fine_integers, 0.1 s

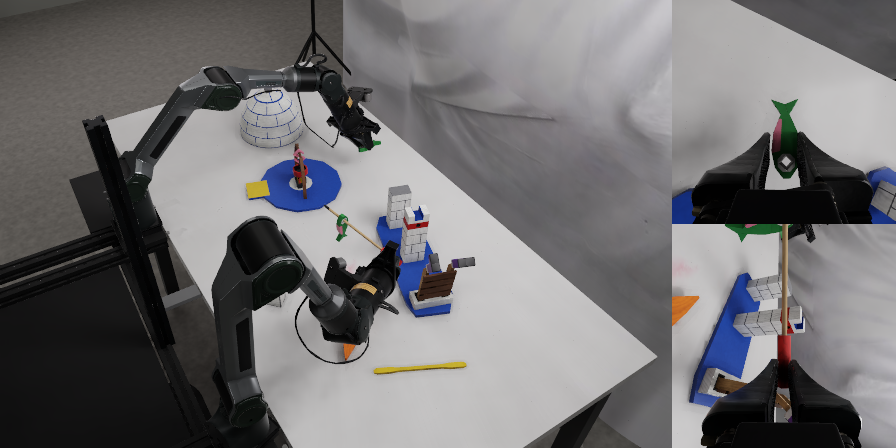R 362 -188 157, 79 56 -26, 31 0 95, 11. L 579 244 85, 44 -17 -88, 27 -91 31, 25. Camera -127 -825 1009, 36 63 -69, 86 -50 0
36232,-18768,15662,11677,18395,15532,1104,57942,24398,8460,27853,4974,6026,2465

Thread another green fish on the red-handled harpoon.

36195,-18624,16026,11556,18161,15802,0,53940,19570,11636,25531,8196,3198,1400
